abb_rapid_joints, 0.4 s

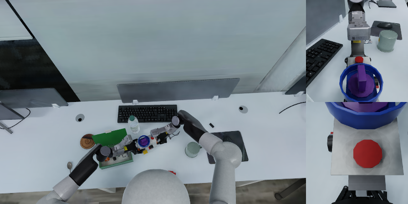R joints 76 23 -102 -54 36 -3 64, 454 -30 18, -21 54 -82, 93 36 0, 20. L joints -36 58 60 -103 -44 16 -29, 409 82 86, 31 -79 -53, -93 -37 1, 54. Camera 55 -5 1252, 50 0 -87, -4 -100 -2
T_ROB_R: MoveAbsJ [76.2,23.0,-102.4,-54.3,36.4,-2.9,63.7], vmax, fine, tool0;
T_ROB_R: g_MoveTo 19.6;
T_ROB_L: MoveAbsJ [-35.6,58.0,59.7,-102.8,-44.0,16.4,-29.4], vmax, fine, tool0;
T_ROB_L: g_MoveTo 54.0;

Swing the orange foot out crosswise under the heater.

T_ROB_R: MoveAbsJ [76.3,22.7,-102.4,-54.0,36.4,-3.2,63.9], vmax, fine, tool0;
T_ROB_R: g_MoveTo 0.0;
T_ROB_L: MoveAbsJ [-35.6,58.0,59.7,-102.8,-44.0,16.3,-29.4], vmax, fine, tool0;
T_ROB_L: g_MoveTo 13.5;
